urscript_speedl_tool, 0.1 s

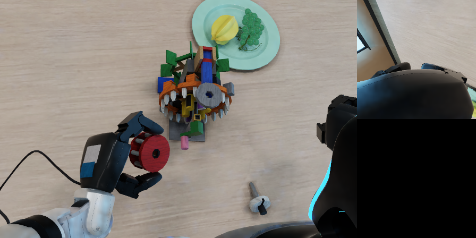R 440 546 281, 59 63 50, -74 68 0, 17, tips -33 73 132, -33 96 124, -59 42 53. L 66 537 188, 94 28 21, -5 -49 87, 62, tips 29 48 120, 30 118 123, 54 44 49. Camera 728, 17 89 42, 98 -19 0

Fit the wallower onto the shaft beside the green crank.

speedl(in_tool([0.000, 0.000, 0.000, 0.00, 0.00, 0.00]), a=5) # right
rq_move(192) # right
set_thumb([0.000, 0.000, 0.000]) # right
set_index([0.000, 0.000, 0.000]) # right
set_middle([0.000, 0.000, 0.000]) # right
speedl(in_tool([-0.025, -0.005, 0.054, -0.63, -0.10, -0.43]), a=5) # left
rq_move(207) # left
set_thumb([0.000, 0.000, 0.000]) # left
set_index([0.000, 0.000, 0.000]) # left
set_middle([0.000, 0.000, 0.000]) # left
